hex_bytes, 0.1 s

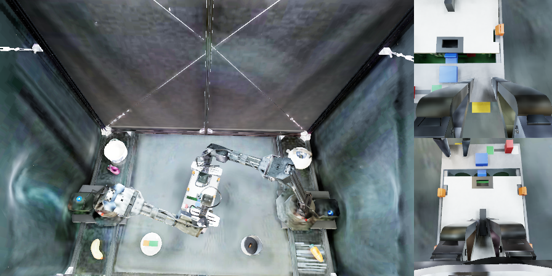R 8 1177 340, -14 88 -45, -96 0 29, 10. L 17 1181 204, 17 84 51, 96 -2 -28, 20. Camera 1251, 2 89 45, 100 -2 0

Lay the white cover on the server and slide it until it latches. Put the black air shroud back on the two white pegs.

8197FC80B81C8117F6FFF80C7FF8078098027F4AB9
